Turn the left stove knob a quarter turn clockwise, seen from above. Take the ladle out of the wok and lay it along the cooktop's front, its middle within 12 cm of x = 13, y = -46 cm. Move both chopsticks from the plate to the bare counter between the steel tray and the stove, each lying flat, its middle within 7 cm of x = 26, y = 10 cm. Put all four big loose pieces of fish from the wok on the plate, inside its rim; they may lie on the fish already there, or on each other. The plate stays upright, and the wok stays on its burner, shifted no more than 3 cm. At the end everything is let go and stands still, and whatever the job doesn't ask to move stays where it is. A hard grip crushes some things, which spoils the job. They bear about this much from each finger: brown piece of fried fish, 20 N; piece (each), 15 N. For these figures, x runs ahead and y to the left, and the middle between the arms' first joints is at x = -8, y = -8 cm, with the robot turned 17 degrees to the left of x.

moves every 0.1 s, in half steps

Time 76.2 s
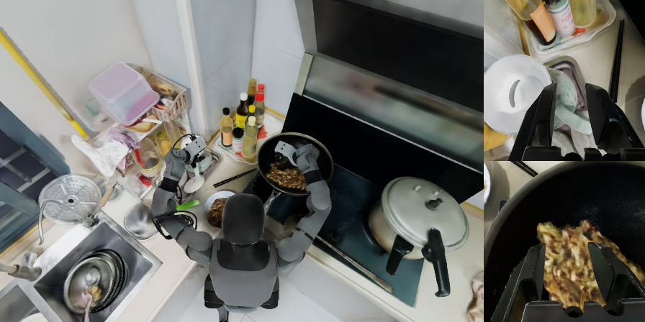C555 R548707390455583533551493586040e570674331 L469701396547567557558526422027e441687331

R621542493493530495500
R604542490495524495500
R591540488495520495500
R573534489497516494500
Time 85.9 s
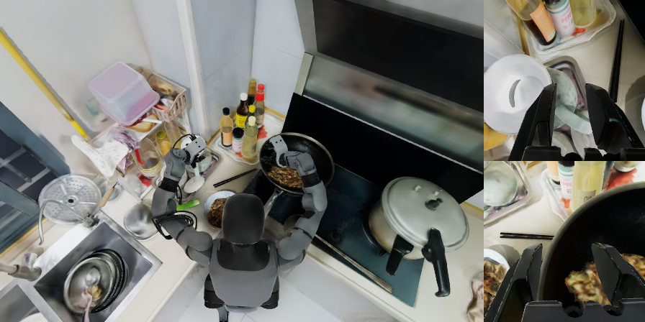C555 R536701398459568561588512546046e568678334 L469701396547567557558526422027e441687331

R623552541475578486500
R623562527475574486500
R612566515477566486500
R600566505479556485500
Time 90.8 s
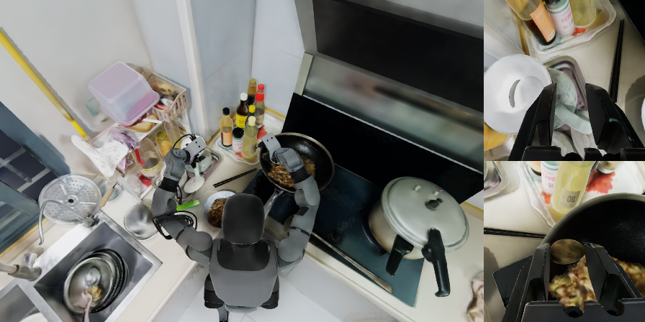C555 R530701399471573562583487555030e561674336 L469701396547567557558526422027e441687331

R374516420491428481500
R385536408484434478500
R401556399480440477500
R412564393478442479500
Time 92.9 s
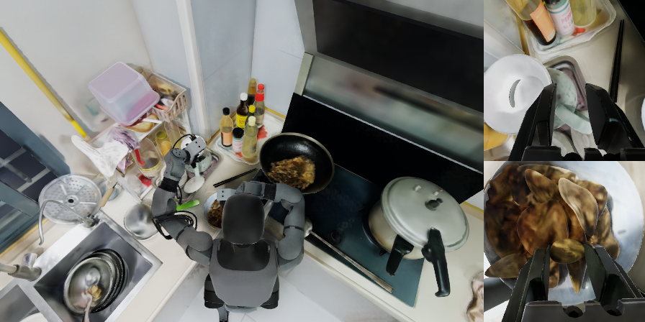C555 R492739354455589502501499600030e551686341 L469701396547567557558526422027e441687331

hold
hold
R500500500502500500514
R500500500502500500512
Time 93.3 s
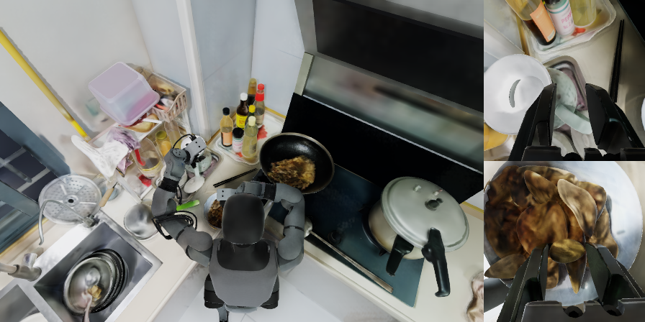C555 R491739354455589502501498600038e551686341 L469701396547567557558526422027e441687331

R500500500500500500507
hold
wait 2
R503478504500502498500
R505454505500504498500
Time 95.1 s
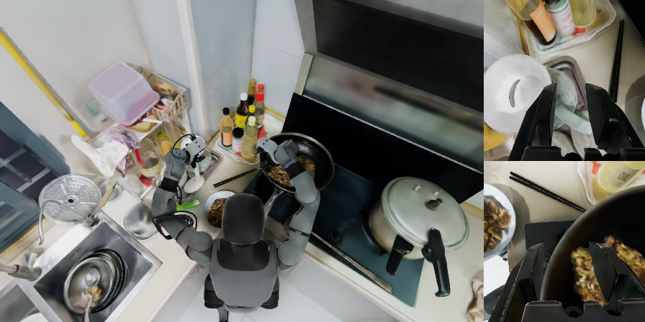C555 R532701389462587531565500576041e558665334 L469701396547567557558526422027e441687331

R633540550508532509500
R625550541507528507500
R604554526505524503500
R585552522504518501500
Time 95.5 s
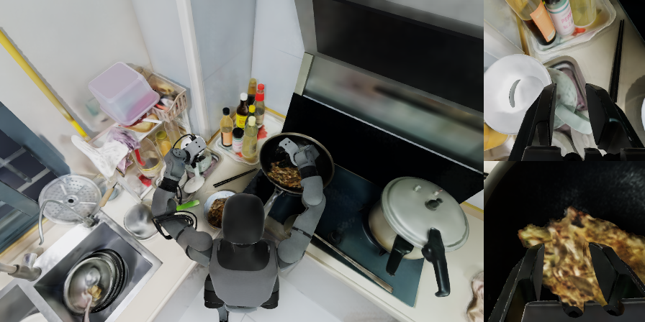C555 R552711395464585539576503565041e565672334 L469701396547567557558526422027e441687331

R569544514504516499500
R559540512504514499500
R536520506504508499500
R519506505
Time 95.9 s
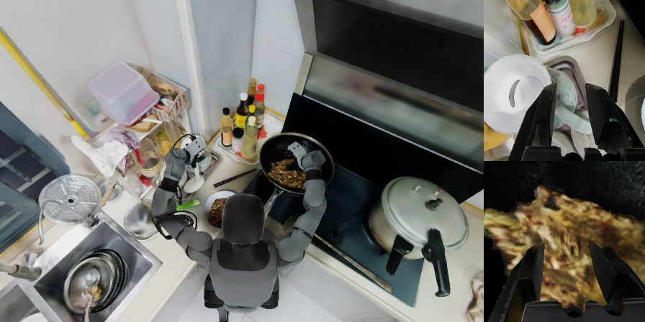C555 R561718397467584542580502560041e567676334 L469701396547567557558526422027e441687331

R507496503
R504498501
R504500499
hold
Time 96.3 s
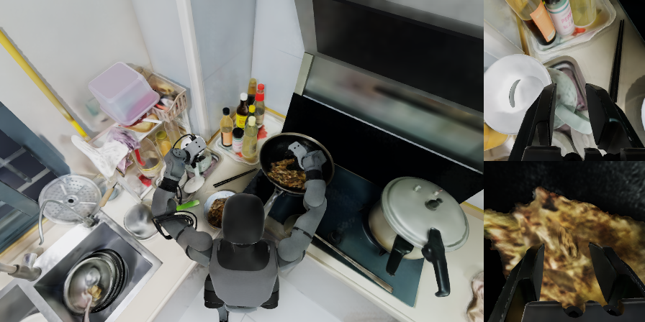C555 R561718397466584543580502560041e567676334 L469701396547567557558526422027e441687331

hold
R504500499
hold
hold
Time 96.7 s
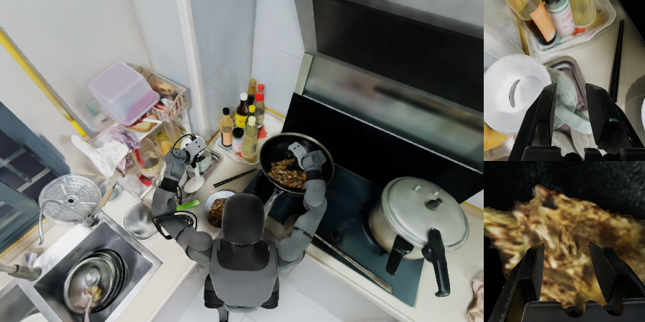C555 R561718397467584542580502560041e567677334 L469701396547567557558526422027e441687331

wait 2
R501514504
R499532506
R495546509
R492550510
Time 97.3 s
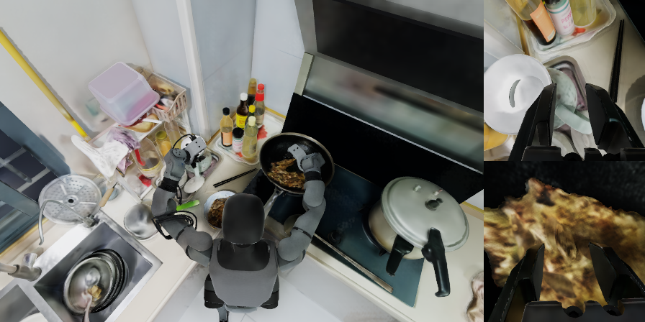C555 R562723398468585542581501559041e567679335 L469701396547567557558526422027e441687331

R492542510
R493536507
R495520505500500500495
R496510503500500500495
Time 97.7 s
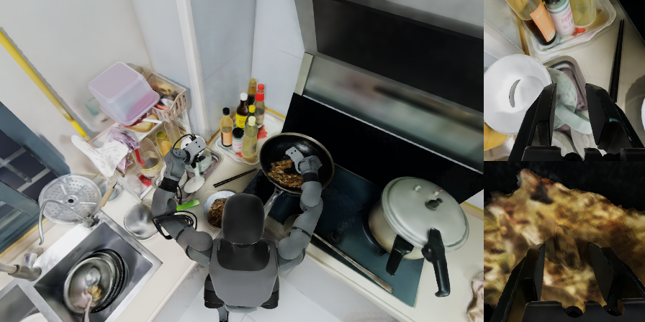C555 R561729399467584542581501559039e566682336 L469701396547567557558526422027e441687331

R498504500500500500494
R500502500500498500494
R498502498500498500494
R498504500500500500494
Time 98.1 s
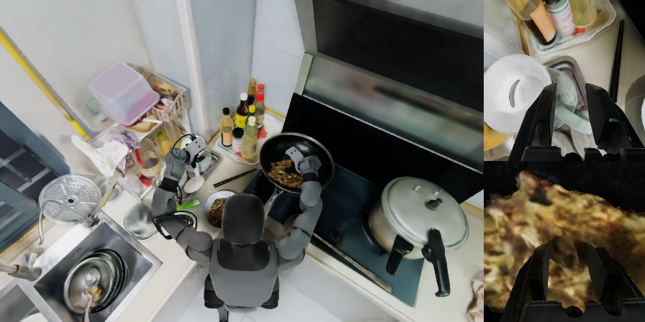C555 R561728399468584543581501559031e565682336 L469701396547567557558526422027e441687331

R498504498500500500494
R498504498498500500494
R498502498498498502494
R502500500500500500494
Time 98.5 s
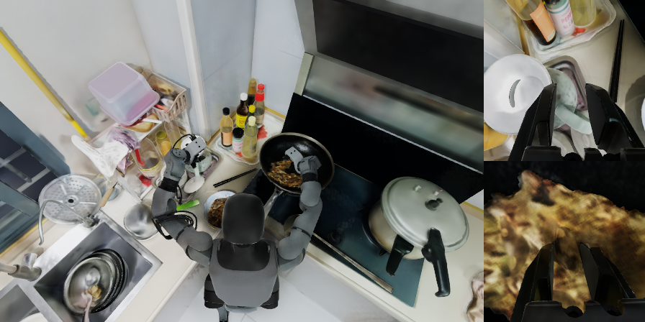C555 R560729399467584543581502559023e565683336 L469701396547567557558526422027e441687331

R504498501502500500494
R502500500500500498494
R500502500500500500494
R500502500500500500494
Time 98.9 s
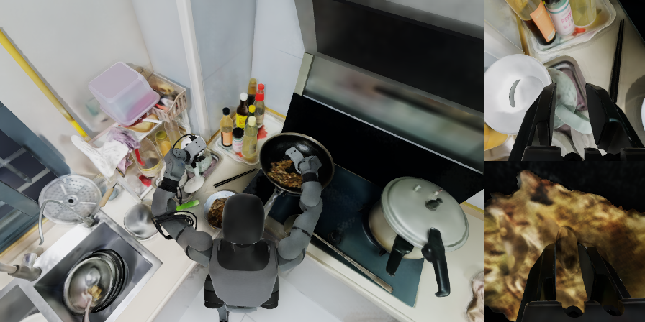C555 R561729399467584543581501559018e565682336 L469701396547567557558526422027e441687331

R498500500500500500495
R500502500500500500507
hold
hold
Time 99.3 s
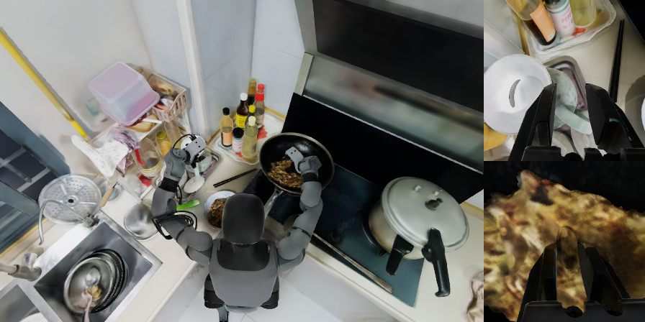C555 R561729399467584543580501559018e566682336 L469701396547567557558526422027e441687331

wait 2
R495476497500498500500
R489450496500494500500
R464420492505482503500
R447404487507472505500
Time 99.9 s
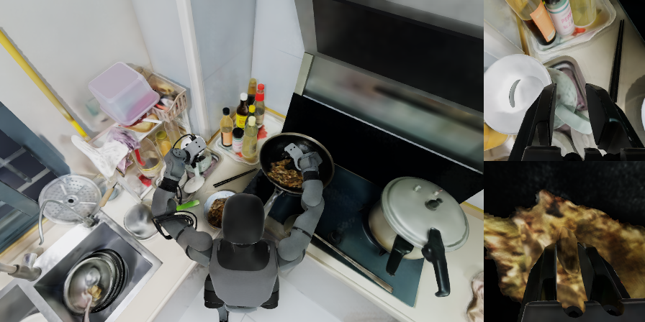C555 R557719398463583543577501564018e566678335 L469701396547567557558526422027e441687331

R419402476510458508500
R395406470512448510500
R380420462512440512500
R367428458513436514500
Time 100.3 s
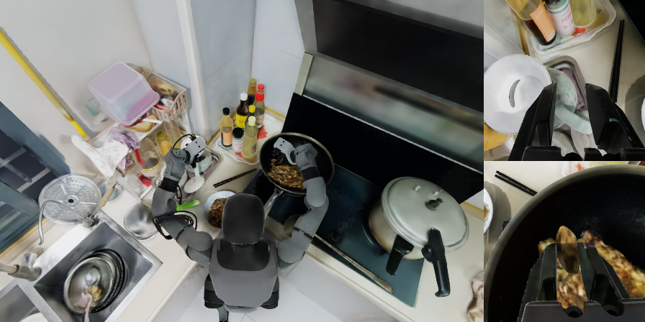C555 R539705393448578534554500584018e566671333 L469701396547567557558526422027e441687331

R359456447510438512500
R357480438508440509500
R367514424504448501500
R378538416503456495500
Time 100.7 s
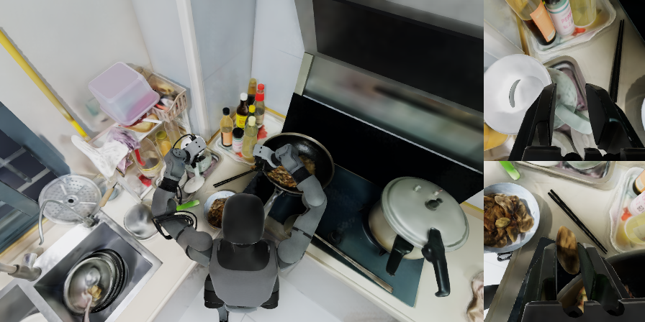C555 R516704381437576516523498597018e564670334 L469701396547567557558526422027e441687331

R392556405500460488500
R401562399499462484500e477526520
R409566398501464480500e466528524
R415564399502466479500
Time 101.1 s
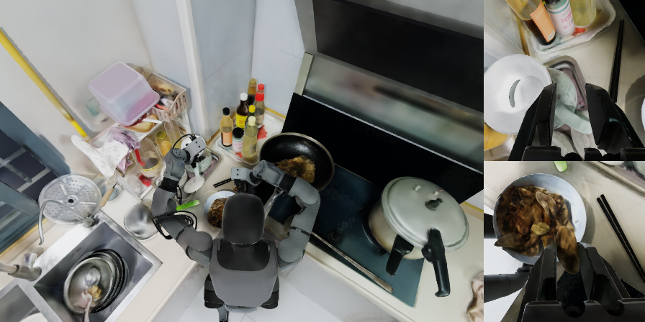C555 R499718362444583501500499600018e560675337 L469701396547567557558526422027e441687331

R428562413505470481500
R439568417503472483500
R455568441504480487500
R468568457502484489500
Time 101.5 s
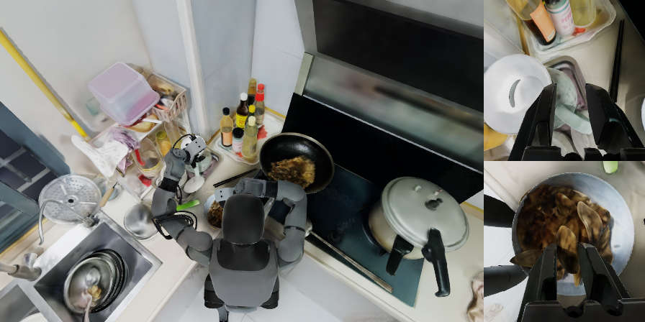C555 R489731348454589494483498599018e551680340 L469701396547567557558526422027e441687331

R482558477501492494500
R490550488
R494526501
R494506503
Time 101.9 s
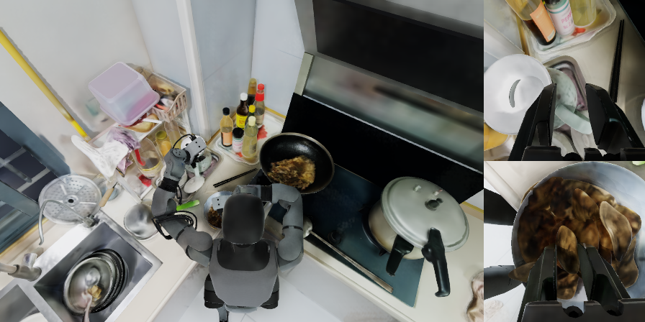C555 R488739345456590492481499598018e548684341 L469701396547567557558526422027e441687331

R497498505
R497498505
R497498505
R497496505
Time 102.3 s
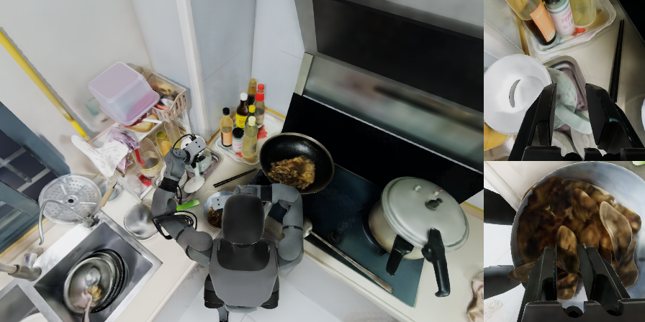C555 R488739345456590492480499598018e548684341 L469701396547567557558526422027e441687331

R496496503
R496498503
hold
hold
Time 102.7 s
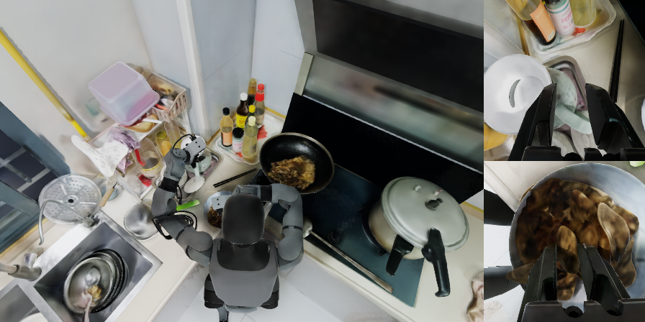C555 R487739346456589493481498598018e548685341 L469701396547567557558526422027e441687331

hold
hold
R500498500500500500514
R500498500500500500512
R500500498500500500507
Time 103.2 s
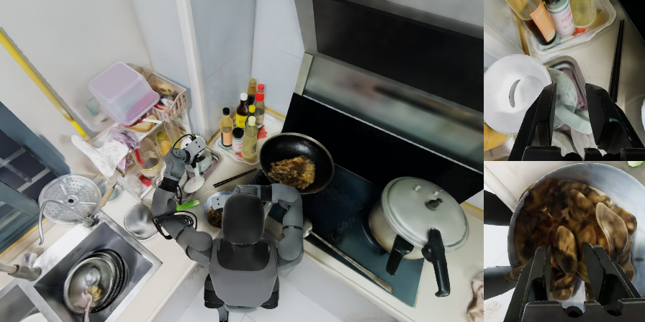C555 R487739346456590493481498598029e548685341 L469701396547567557558526422027e441687331

hold
hold
hold
R504476499
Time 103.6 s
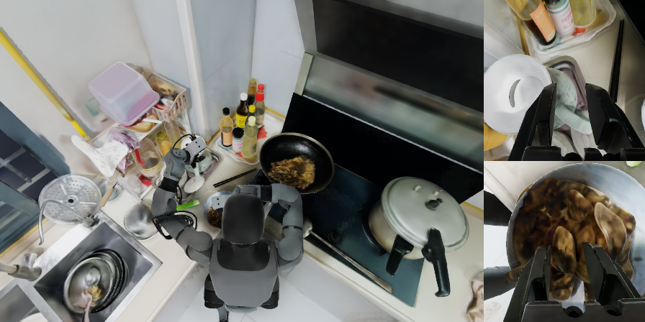C555 R487738347456590494481497598029e549684341 L469701396547567557558526422027e441687331

R508452501
R526422508498502502505
R541410511499506504505
R556414517499508506516
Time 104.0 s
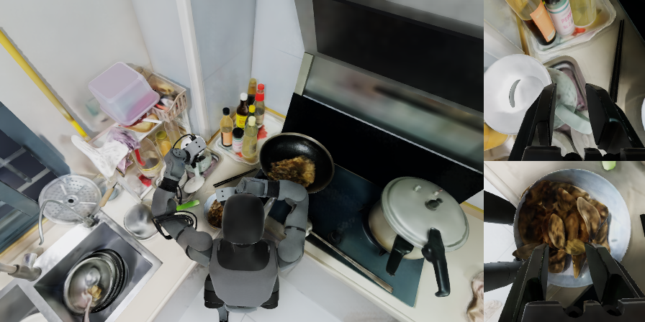C555 R493725350454589496485496599036e554677339 L469701396547567557558526422027e441687331

R559426514497506509514
R555444515497506509521
R547454514499504506515
R526474510501502504508
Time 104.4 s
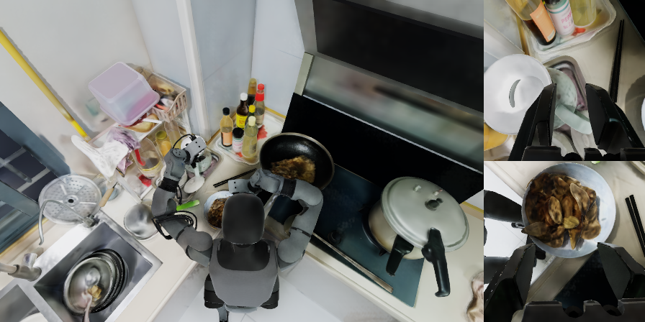C555 R502716352450587496489498599059e563672335 L469701396547567557558526422027e441687331

R509486507
R500496502
R501498504
R501498504
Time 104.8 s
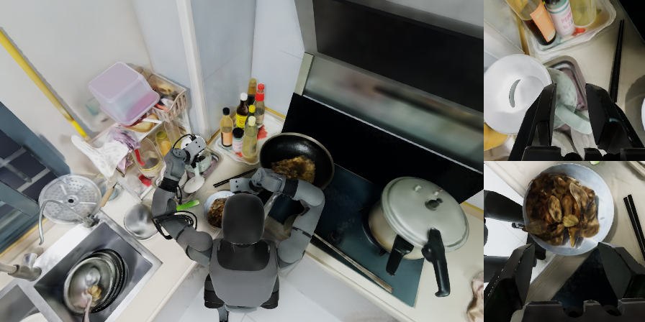C555 R503715352450586496489498599060e564671334 L469701396547567557558526422027e441687331

R501498504
hold
hold
hold
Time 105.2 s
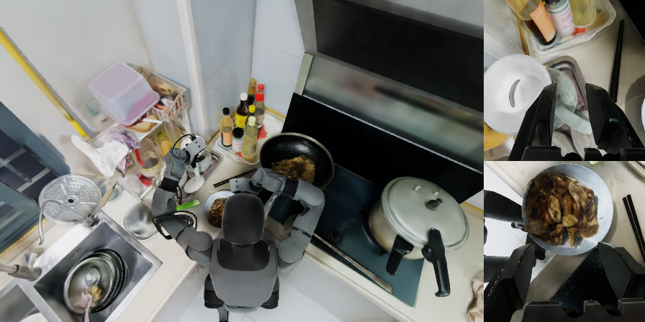C555 R503715352450586496489498599060e564671334 L469701396547567557558526422027e441687331

hold
hold
hold
hold
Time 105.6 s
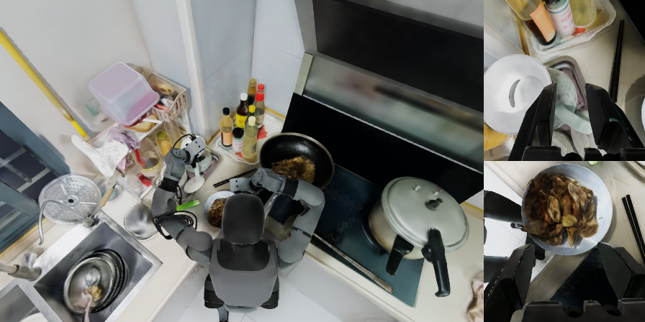C555 R503715352450586496489498599060e564671334 L469701396547567557558526422027e441687331

hold
hold
hold
hold
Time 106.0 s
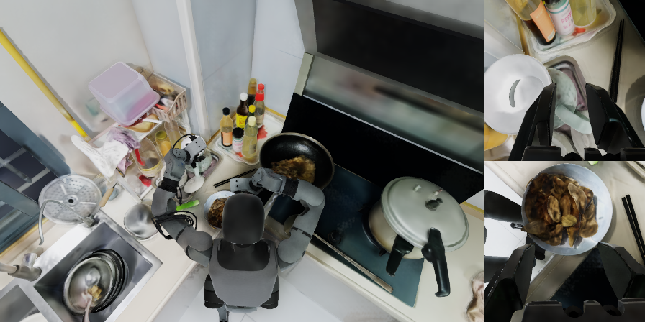C555 R503715352450586496489498599060e564671334 L469701396547567557558526422027e441687331

done
